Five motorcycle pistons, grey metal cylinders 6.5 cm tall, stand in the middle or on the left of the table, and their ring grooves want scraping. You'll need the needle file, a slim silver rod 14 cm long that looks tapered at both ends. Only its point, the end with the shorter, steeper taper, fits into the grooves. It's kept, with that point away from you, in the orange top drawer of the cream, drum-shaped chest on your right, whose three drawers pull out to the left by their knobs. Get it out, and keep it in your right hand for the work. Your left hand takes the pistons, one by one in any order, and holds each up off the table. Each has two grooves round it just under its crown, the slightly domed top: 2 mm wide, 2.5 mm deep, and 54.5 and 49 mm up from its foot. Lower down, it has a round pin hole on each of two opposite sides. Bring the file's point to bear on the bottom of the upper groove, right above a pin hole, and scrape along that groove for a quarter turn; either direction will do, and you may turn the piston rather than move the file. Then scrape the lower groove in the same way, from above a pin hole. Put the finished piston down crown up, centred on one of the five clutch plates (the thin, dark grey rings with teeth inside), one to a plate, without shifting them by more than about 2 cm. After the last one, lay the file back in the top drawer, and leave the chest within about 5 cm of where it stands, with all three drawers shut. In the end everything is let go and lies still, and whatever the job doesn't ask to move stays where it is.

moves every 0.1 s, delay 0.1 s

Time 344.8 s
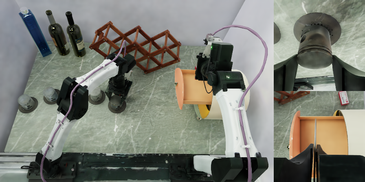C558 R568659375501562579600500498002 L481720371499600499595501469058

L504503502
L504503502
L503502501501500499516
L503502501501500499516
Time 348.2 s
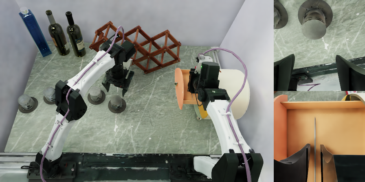C558 R568683376502561579600500497014 L482700372504600505595498469072

L500503501
L500503501
L500503501
L500503501
L500503501
L500502501
L500502501
L500502501
L500502500
R500487500 L507500499504502497460
R500475500 L514498497509505493460
R500453500 L526492494516509486460
R500434502 L540480494524513479466
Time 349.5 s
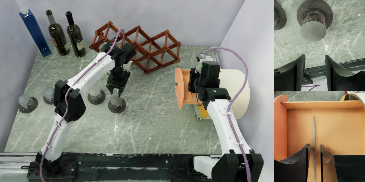C558 R568681376502562579600500497014 L482703370504600505595498467032

R502438499498500502486 L553471498532516472471
R505451494495499503486 L560469502536518468488
R513477488487498507493 L563472505537519467500
R518493486482496511500 L565474507537519466500
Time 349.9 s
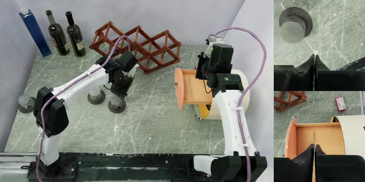C558 R571659378504558582600501494000 L493698363527593525587488452000

R528502484476493518500 L567472508538519466500
R534506481472489523500 L567468507539519465500
R532507479472486526500 L568462506539519464500
R524509476473484528500 L568456505540519462500
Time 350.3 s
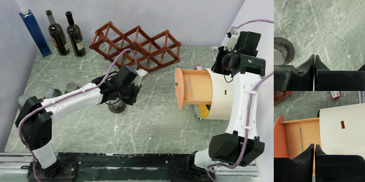C558 R588657378498572569598514488000 L507697360555572542572483433000

R504514475478483524500 L567451503540519462500
R492515475483484520500 L565449500541519461500
R480518477490487515500 L562447500538518463500
R479516484496489510500 L559451500535516466500
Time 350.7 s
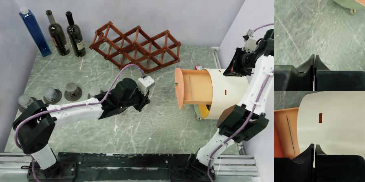C558 R598662375480583552595530488000 L524692358580538546554487417000

R480515491499492507500 L556464506527512474500
R484513494501493505500 L552474509521509482500
R486507497504494503500 L544478511514505487500
R486511497502494504500 L538474512511503490500
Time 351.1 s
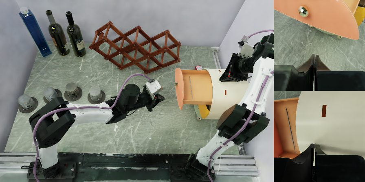C558 R596667372475584549594533491000 L539687359590512541542495409000

R486511498500494505500 L529477507508502492500
R486511498498495506500 L524484503506501494500
R486512497497495506500 L523492500504501496500
R487512497497495506500 L524497500504501497500
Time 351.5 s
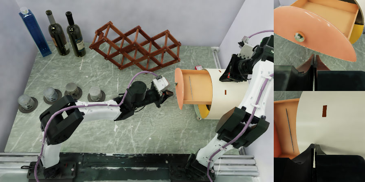C558 R596667372477582552594532492000 L547682361592505540540498408000

R488512497497495506500 L528497501503500498500
R488512497496495506500 L531498502503499498500
R487512497496495506500 L534499502502499499500
R488511497496495506500 L538500501503498498500
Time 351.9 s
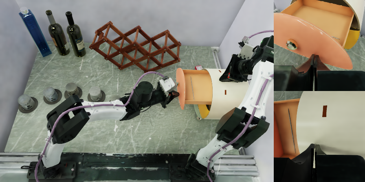C558 R596667372476582553594532492000 L554681361592504538538498408000

R488511497496495506500 L539500501503498498500
R488511497496495506500 L538500501503498498500
R488512497496495506500 L537500500502498499500
R488512497496495506500 L537501500
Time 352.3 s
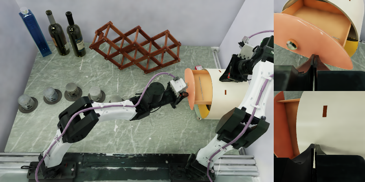C558 R596667372476582553594532493000 L564681360592503539539499408000

R488511497495496506500 L535501500
R488512497495496506500 L533501500
R488511497495496506500 L522502500
R488511497495496506500 L514502500
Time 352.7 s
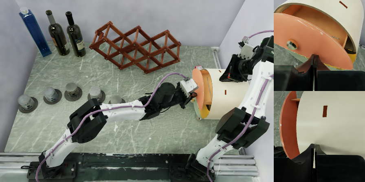C558 R596667372476581553594532493000 L573681360592504539539499408000

R488511497495496506500 L508502500
R488511497495496506500 L507502500
R488511497495496506500 L507502500
R488512497495496506500 L507502500502500498500
